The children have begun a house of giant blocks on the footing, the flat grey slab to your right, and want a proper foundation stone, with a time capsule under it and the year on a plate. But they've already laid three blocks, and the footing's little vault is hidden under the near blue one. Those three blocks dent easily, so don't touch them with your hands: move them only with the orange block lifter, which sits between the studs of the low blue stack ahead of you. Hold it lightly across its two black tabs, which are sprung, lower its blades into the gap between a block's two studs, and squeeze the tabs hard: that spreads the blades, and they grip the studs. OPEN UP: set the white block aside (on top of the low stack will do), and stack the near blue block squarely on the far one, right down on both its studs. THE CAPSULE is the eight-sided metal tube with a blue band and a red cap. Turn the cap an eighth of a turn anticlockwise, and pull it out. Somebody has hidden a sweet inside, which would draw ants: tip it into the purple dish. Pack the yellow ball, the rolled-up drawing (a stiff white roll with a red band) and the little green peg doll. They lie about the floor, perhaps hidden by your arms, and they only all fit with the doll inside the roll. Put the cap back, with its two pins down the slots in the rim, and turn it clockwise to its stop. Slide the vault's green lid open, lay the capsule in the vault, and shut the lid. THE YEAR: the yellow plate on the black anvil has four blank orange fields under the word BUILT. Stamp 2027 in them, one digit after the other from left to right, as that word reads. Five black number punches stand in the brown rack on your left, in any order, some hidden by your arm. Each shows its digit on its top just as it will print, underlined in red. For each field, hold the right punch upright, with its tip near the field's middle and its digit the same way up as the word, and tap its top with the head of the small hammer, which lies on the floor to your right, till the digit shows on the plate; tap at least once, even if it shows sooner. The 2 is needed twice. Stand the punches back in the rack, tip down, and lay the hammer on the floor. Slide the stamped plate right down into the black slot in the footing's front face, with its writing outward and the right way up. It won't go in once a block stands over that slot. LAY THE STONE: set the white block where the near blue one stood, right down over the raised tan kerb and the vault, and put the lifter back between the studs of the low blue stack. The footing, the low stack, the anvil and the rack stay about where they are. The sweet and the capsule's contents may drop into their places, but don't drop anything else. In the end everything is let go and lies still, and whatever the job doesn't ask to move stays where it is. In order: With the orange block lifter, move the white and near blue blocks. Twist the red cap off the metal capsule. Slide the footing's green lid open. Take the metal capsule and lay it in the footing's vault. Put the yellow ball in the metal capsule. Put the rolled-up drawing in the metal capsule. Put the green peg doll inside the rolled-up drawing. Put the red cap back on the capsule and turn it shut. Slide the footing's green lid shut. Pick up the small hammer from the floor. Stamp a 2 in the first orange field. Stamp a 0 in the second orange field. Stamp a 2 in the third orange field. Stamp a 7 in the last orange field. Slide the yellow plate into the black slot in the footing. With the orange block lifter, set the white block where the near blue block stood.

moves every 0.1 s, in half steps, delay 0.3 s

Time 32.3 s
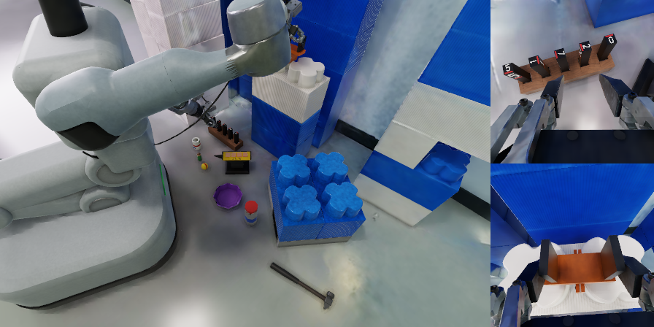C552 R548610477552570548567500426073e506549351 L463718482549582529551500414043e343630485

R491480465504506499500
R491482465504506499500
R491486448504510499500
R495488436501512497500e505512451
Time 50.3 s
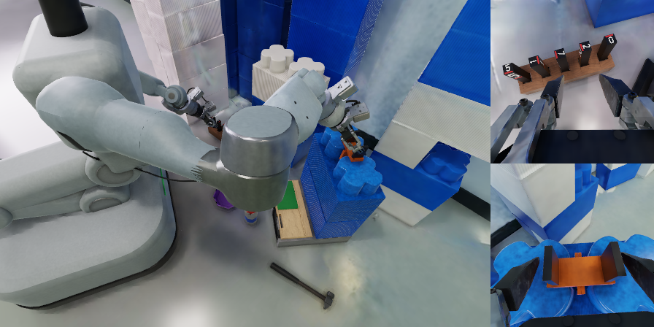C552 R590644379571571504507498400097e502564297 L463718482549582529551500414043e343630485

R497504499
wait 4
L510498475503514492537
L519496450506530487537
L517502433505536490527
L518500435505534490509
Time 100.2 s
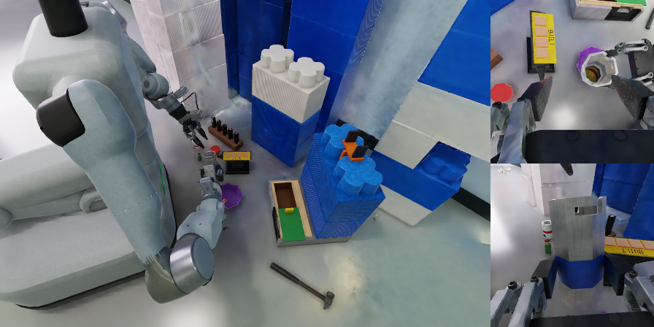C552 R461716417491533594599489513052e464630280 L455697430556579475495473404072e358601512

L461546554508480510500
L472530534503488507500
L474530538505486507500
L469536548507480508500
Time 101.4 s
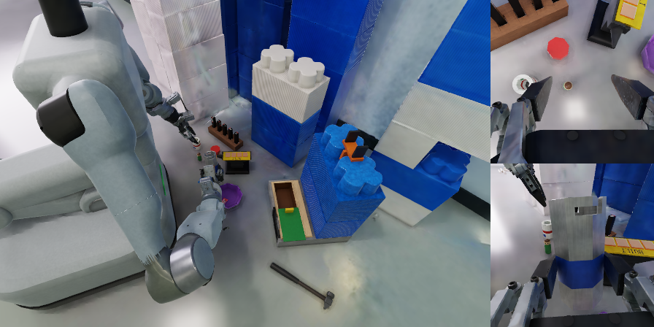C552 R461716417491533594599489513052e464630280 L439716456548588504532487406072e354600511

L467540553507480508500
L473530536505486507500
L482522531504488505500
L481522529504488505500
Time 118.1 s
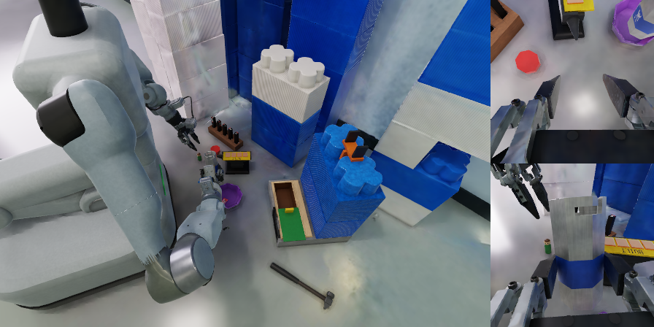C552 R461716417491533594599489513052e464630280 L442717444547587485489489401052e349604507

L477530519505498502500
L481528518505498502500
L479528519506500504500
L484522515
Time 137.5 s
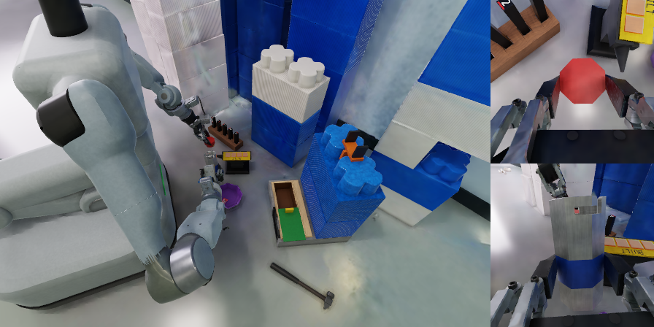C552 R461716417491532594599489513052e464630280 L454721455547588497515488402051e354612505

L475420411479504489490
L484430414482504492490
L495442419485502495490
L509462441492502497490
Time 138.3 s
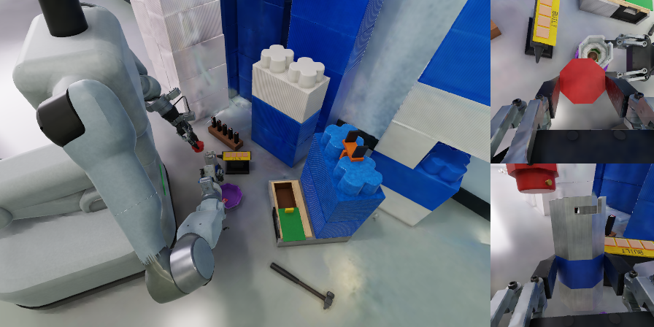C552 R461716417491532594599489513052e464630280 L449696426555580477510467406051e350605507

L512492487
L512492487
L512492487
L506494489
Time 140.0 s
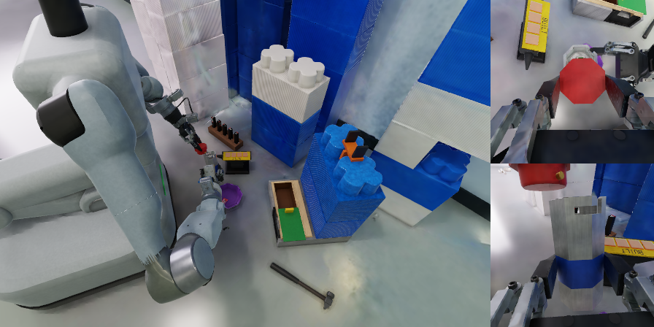C552 R461716417491532594599489513052e464630280 L453694421555580476509466406051e350613502

L525510499
L520508501
L508512499
L503516497
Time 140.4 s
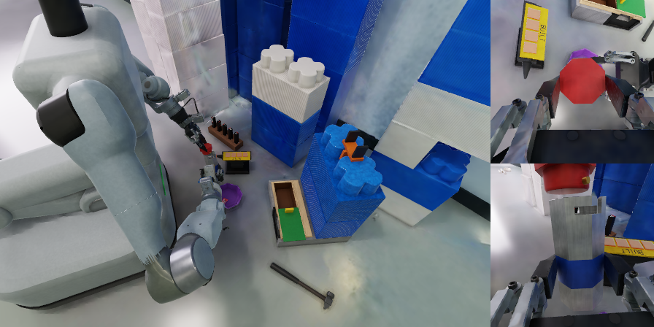C552 R461716417491532594599489513052e464630280 L459695422555580475508465407051e352617501

L500518496
L502516495
L502516495
L502516495
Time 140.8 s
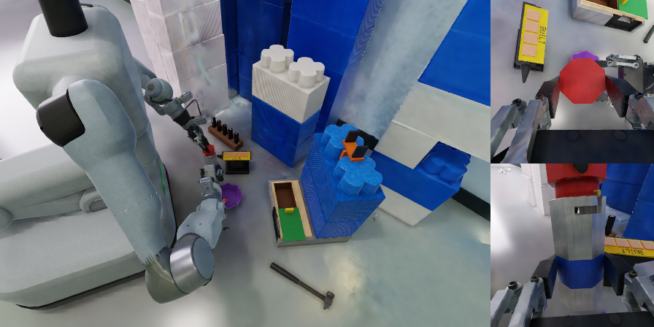C552 R461716417491533594599489513052e464630280 L461697421555580475509466407051e353620500

L501512497
L502508499
L502504499
hold
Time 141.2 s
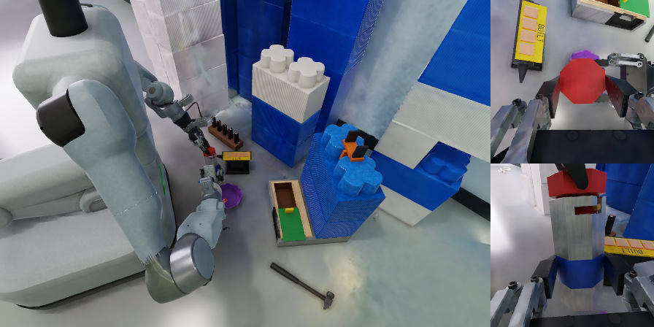C552 R461716417491533594599489513052e464630280 L461700420555580475509465407051e353622498

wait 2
L500502500502516495490
L500502500505530490490
L499502503506534487490
L499502503506534487490
L499502503506534487490
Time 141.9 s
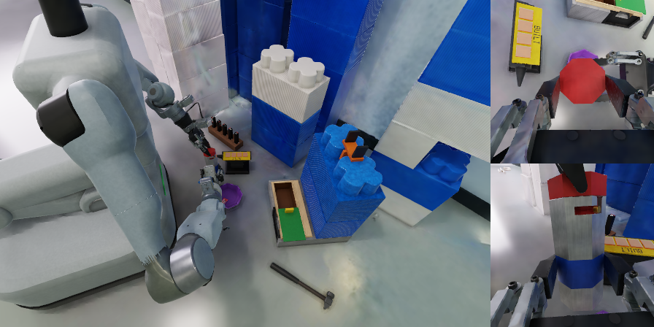C552 R462717417491533594599489513052e464630280 L461700420555579472500466406051e354621500

L499502503508534488490
L499502503508534488490
L499502503506536487490
L500502504506536487490
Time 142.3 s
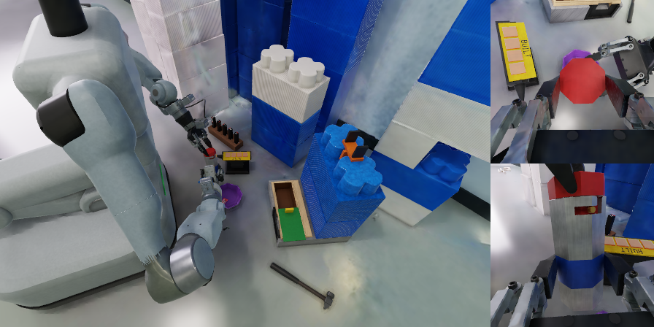C552 R462717417491533594599489513052e464630280 L461700419554575461473471408051e356613506

L501502504506534489490
L501502504506532489490
L501502504506534487490
L501502504503520492490
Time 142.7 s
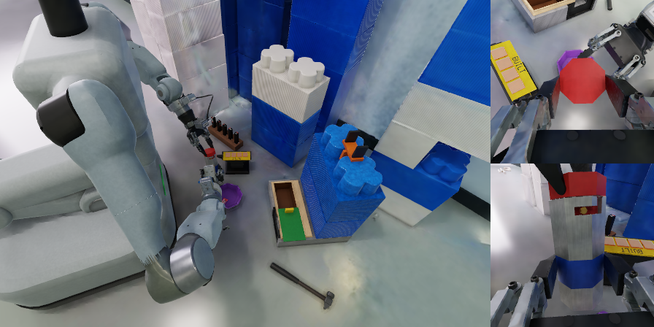C552 R461716417491533594599489513052e464630280 L461700419549572450447479418051e359609509

L502502506
R496500500 L499502503
R496500500 L499502503
L499502503
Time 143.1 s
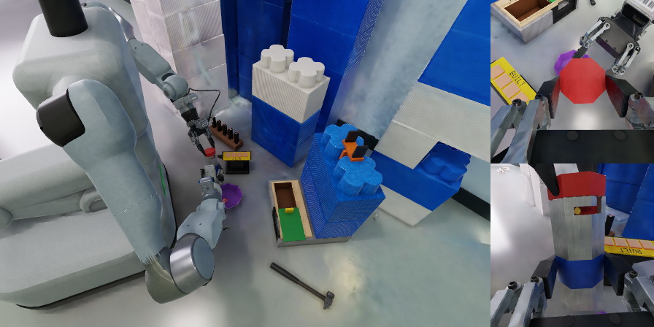C552 R462716417492533594599489513052e464630280 L461699419544570444432485428051e362608510

L499502503
L499502503
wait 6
R528500489487502499490 L501502502500500500526
R556500479474502499490 L501502502500500500526
R566496481478504498490 L502498499500498500522
R578494485477506496490 L502494495498500501507
R579498478471506496490 L500494494
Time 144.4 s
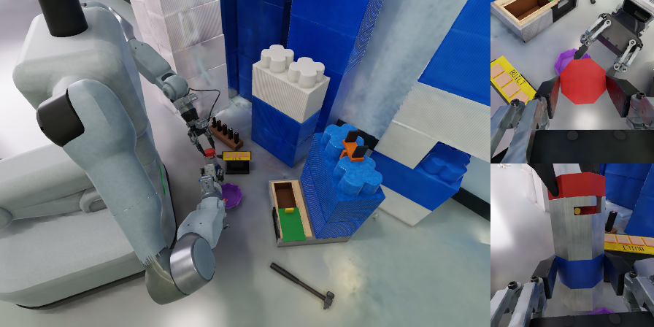C552 R462717415490539592599491515052e465628279 L461700420544571444432486428061e362608510

R576494482477506496490 L502496495
R577492483477506496490 L501474513498496501465
R579498476471506498490 L498450529499492503465
R578494481477506496490e511488500 L501450525501494502475
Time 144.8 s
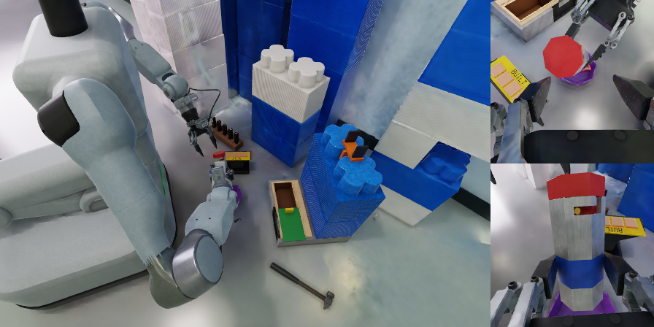C552 R474717411491555583599493515052e469622277 L461700420544571445432486428075e362607511

R576492486479506495490e510494505 L511486528502490506492
R572498481475506497490 L522514545506480510500
R576494482477506496490 L524522553507478512500
R579492483477506496490 L527522548506480510500
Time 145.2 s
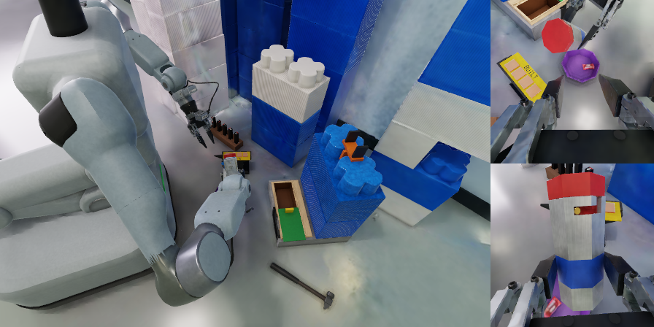C552 R485717407492569572599495515052e473618277 L461695426545573448436486425042e360601513

R580496480473506497490 L529526553506478510500
R580496480475508497490 L529524553506478510500
R580496480474508495490 L529526553506478510500
R578500474473506495490 L529526553506478510500
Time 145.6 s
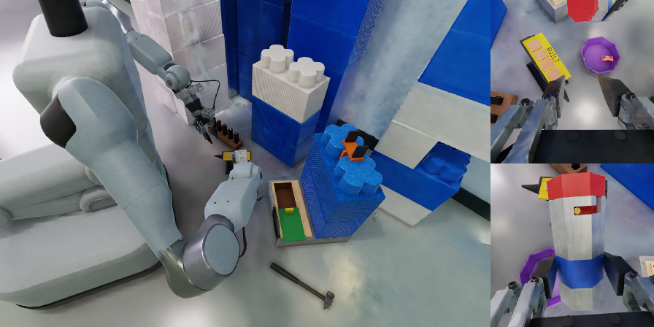C552 R495717403493581558599498515052e478617280 L465700438545579460449486415041e361602512

R578496479475506497490 L528526551506478510500e523516500
R581496476475506497490 L529524553506478510500e529516502
R582498475473506495490 L527528554509478512500
R581498476473506495490e599382575 L527528549506478510500
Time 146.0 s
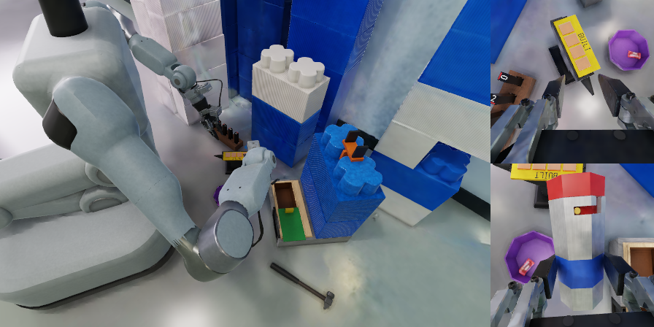C552 R506716399494590542599500513052e486614288 L470706450544585472464488407041e363607511

R592496465469504491490 L529526547506480510500e534520500
R596496461469504491490 L528528556507478512500e548506507
R591496463471504492490 L527528554506480510500
R590494466472506494490 L526530552508480510500
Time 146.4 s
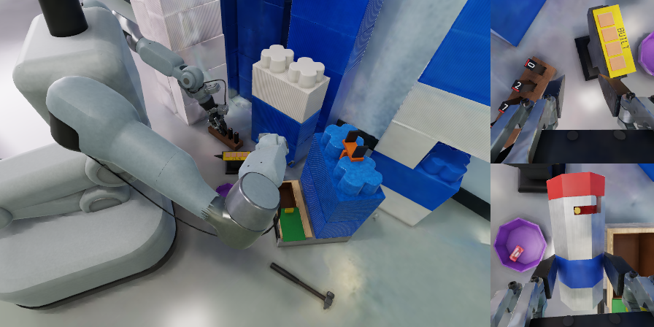C552 R516716397494596526599504512052e499601300 L476712462541590484480492402041e368611510

R588494466470506494490e530428606 L526530552509478512500e559502508
R589492470472506494490e521440605 L527528549507478512500e560500507
R587502471476506492490 L520514529505488507500
R577510473479506491490 L508504503
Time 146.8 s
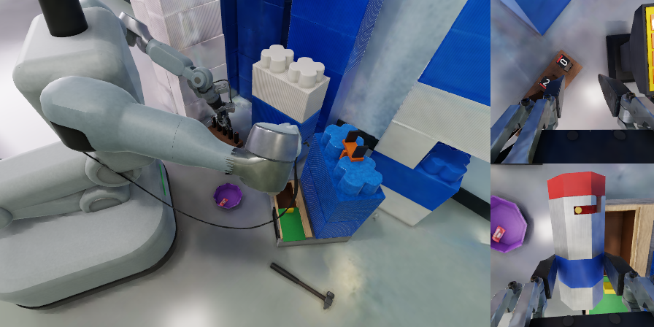C552 R527717391494600507599505510052e509585319 L480718475535594496496498400041e377613511

R559512480485506493490 L498502488
R539516489492504495490e500498549 L498502488e520476512
R529518493496504495490e497498537 L499502487e523470515
R527516492498502494490 L500498494
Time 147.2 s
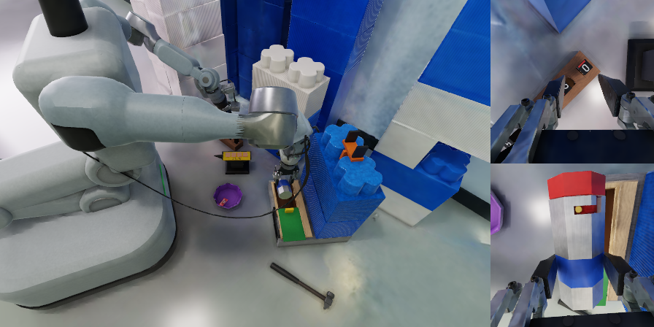C552 R538718387496600491600505509052e511580336 L483720481531595503503502400041e384612512

R528512494500504494490 L499498492
R522510496499504496490 L499500492
R519510499e497498525 L498500490e516478509
R521510498e497494527 L500500489e520474512
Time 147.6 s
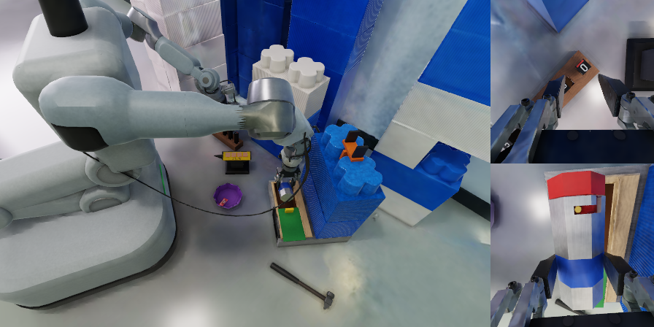C552 R540722386496599489600505508052e511581343 L483721481531595502503502400041e387609514

R528508494500502494490 L500498494
R529500493500504494490 L498500490
R523496498500504494490 L498500490
R521494498500504496490 L498500490
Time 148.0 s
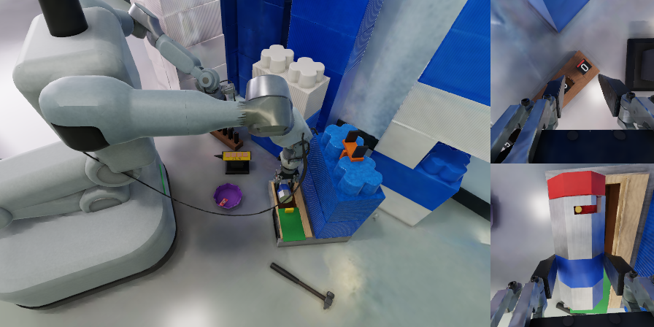C552 R539726387495599489599506508052e510582346 L483721481531595503503502400041e389606515

R519494499 L498500490
R521494498 L500500489
R521494498500504496490 L500500489
R521494498500504496490 L501500491
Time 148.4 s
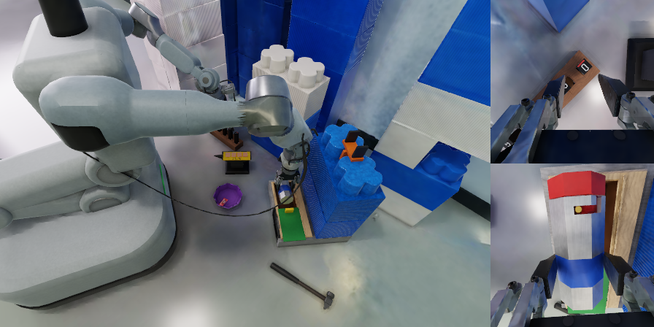C552 R540726386496599488600505508052e510582346 L483721481531595503503502400041e389606515

R517494500 L501500491
R515494501 L501500491
R515494501 L500498494
R513496501 L500498496
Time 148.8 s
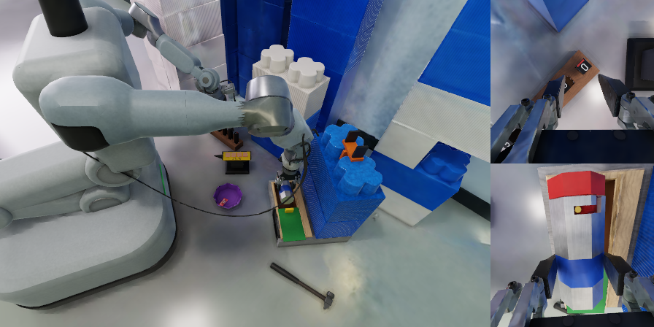C552 R540726386496599489600505508052e510582346 L483721480531595502503501400041e389606515

R513496501
R513494501
R513496501
R513496501
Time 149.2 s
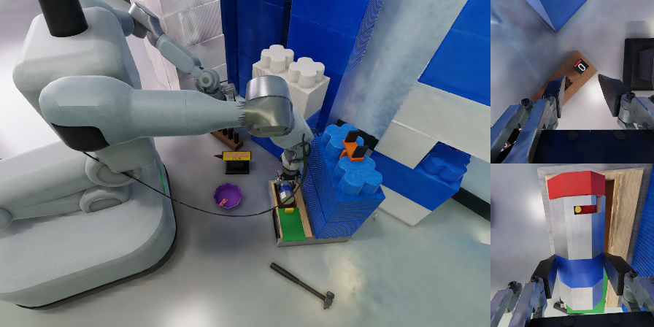C552 R541726386496599489600504508052e510582346 L483721480531595502503501400041e389606515

R513496501
R513496501
R513496499
R509496501
R507496502
R507496502
R509496501
R509496501
R506498500
R506498500
R506498500
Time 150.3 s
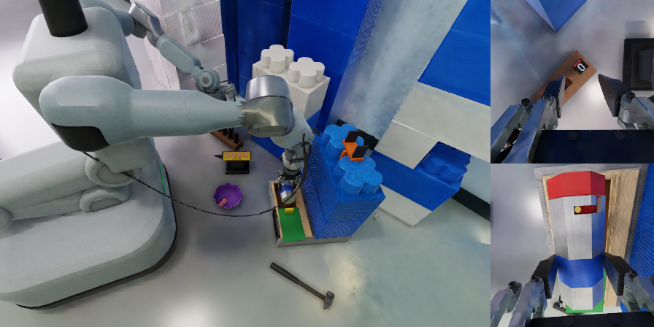C552 R542726386497599489600504507052e510582346 L483721479531595502503500400041e389606515

R504498500
R504498500
R504498500
R506498500
R506498500
R504498500
R504498499
R504498499
R504498500
R506516500
R508532499
R504540500501498497490
R504538500
R505524502
R503512507
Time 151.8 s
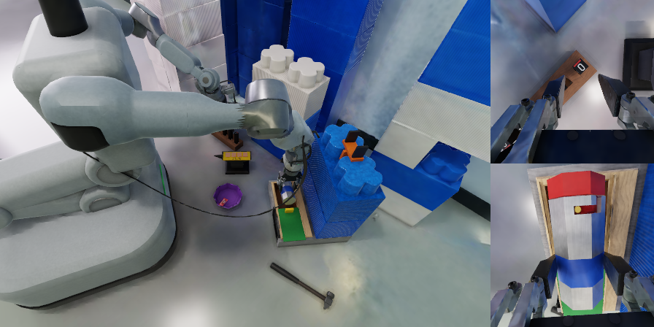C552 R543729386498599489600503507052e510585347 L483721479531595502503501400041e389606515

R503514503507500502490
R502524499513500501490
R501528497518500502490
R499528498518500502490
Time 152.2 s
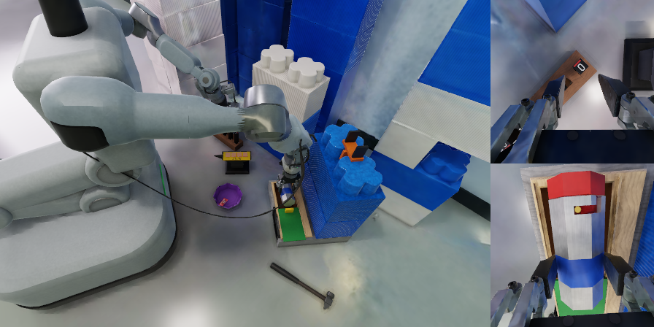C552 R543734387498599490600502508052e509589348 L483721479531595502503501400041e389606515

R499528498511502502490
R499528498506502500490
R502522499
R502518499
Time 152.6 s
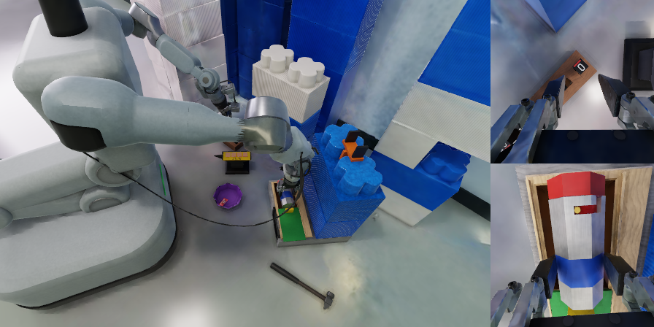C552 R543739387497600501600503508052e509593343 L483721479531595502503501400041e389606515

R504516500
R501516502
R500516500
R502514499
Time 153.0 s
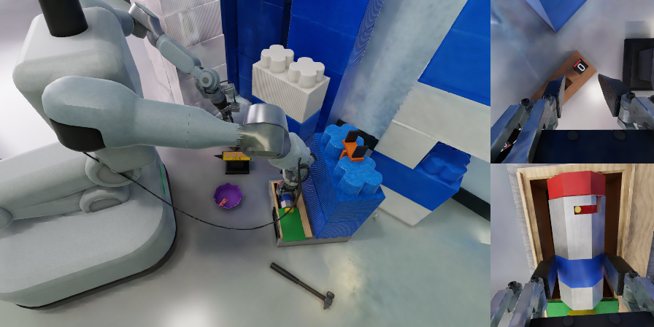C552 R543743386497600503600502507052e508596342 L483721479531595502503501400041e389606515

R503508501
hold
hold
hold
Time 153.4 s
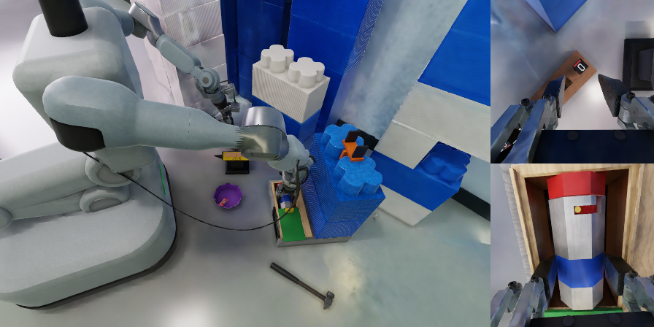C552 R543746386497600503600502507052e508599343 L483721479531595502503501400041e389606515

hold
R500500500500498500514
R500498500500500500506
hold
hold
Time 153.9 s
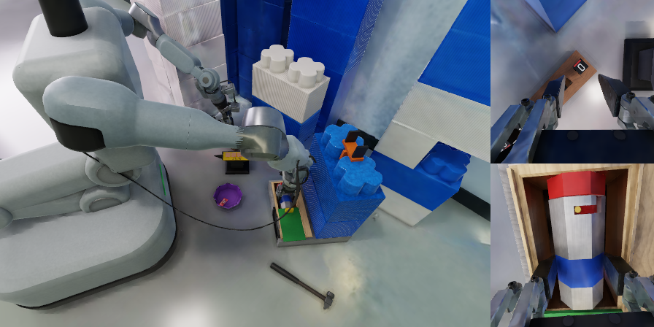C552 R543746387497600503600502507052e507599344 L483721479531595502503501400041e389606515

R499474496
R499446496
R502432499502502499482
R499434503502504499482
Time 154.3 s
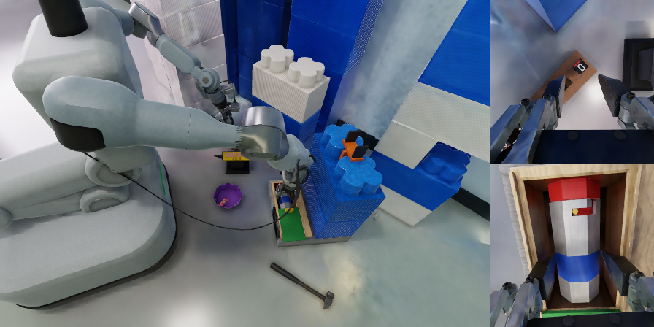C552 R543745387497600503600502508058e508598343 L483721479531595502503501400041e389606515

R493458494505516496487
R495478491508526493500
R487492482509532495500
R485494489510532494500
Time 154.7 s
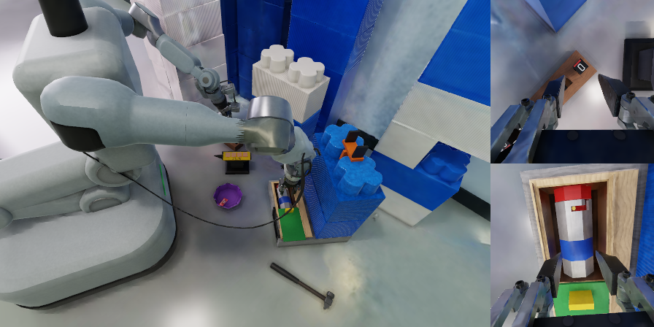C552 R544733386499600504600501504042e510588337 L483721479531595502503501400041e389606515

R487494488510532494500
R484498485510534494500
R484496485510534492500e492496458
R482496486509534495500e493494466
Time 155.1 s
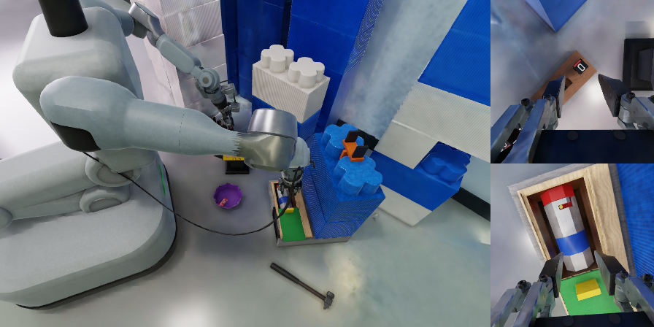C552 R544731384507599510598495480041e510586325 L483721479531595502503501400041e389606515

R486494486508532493500
R492496484510534492500
R484498485510534494500
R485496484510534492500
